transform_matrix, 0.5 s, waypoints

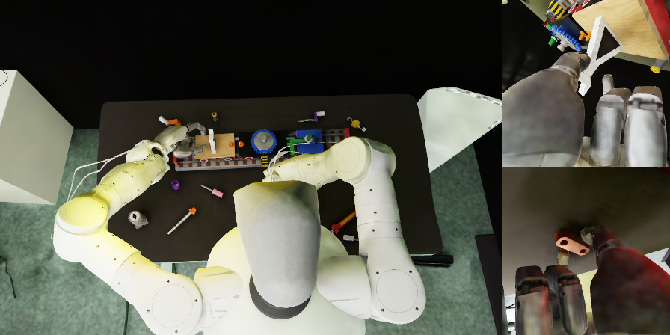R 223 21 9, -15 -8 -99, 45 -89 0, 30, tips -32 -77 199, -29 -113 199, -15 -76 99, 4 -80 92, 22 -87 79. L 505 195 130, 1 -76 -65, 100 1 1, 30, tips -35 85 195, -33 122 194, -12 79 97, 5 80 91, 24 86 80. Camera 3 52 1301, 32 -1 -95, -7 -100 -1
right matrix: 0.878 0.455 -0.148 0.223 0.448 -0.891 -0.079 0.021 -0.168 0.003 -0.986 0.009; gripper: 0.030; thumb: -0.032 -0.077 0.199; index: -0.029 -0.113 0.199; middle: -0.015 -0.076 0.099; ring: 0.004 -0.080 0.092; little: 0.022 -0.087 0.079
left matrix: 0.001 1.000 0.014 0.505 0.648 0.009 -0.761 0.195 -0.761 0.010 -0.648 0.130; gripper: 0.030; thumb: -0.035 0.085 0.195; index: -0.033 0.122 0.194; middle: -0.012 0.079 0.097; ring: 0.005 0.080 0.091; little: 0.024 0.086 0.080

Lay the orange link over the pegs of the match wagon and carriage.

right matrix: 0.880 0.448 -0.161 0.223 0.440 -0.894 -0.082 0.022 -0.181 0.001 -0.983 0.033; gripper: 0.000; thumb: -0.029 -0.085 0.195; index: -0.026 -0.104 0.196; middle: -0.015 -0.076 0.100
left matrix: 0.002 1.000 0.014 0.506 0.648 0.009 -0.762 0.195 -0.762 0.010 -0.648 0.130; gripper: 0.032; index: -0.032 0.122 0.194
